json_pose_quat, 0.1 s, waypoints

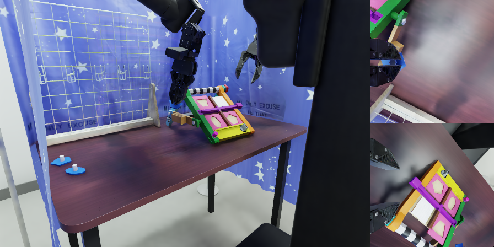R 263 -198 216, 0 42 -91, 71 64 30, 60. L 312 141 149, 27 14 -95, 83 46 31, 11. Camera -332 594 281, 76 -59 -27, -61 -79 -1
{"right": {"position": [0.263, -0.198, 0.216], "rotation": [0.082, -0.375, -0.901, -0.202], "gripper": 0.060}, "left": {"position": [0.312, 0.141, 0.149], "rotation": [0.083, 0.502, 0.851, 0.131], "gripper": 0.011}}

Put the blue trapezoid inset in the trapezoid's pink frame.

{"right": {"position": [0.264, -0.198, 0.216], "rotation": [0.081, -0.373, -0.902, -0.201]}, "left": {"position": [0.274, 0.044, 0.189], "rotation": [0.196, 0.219, 0.951, 0.092], "gripper": 0.000}}
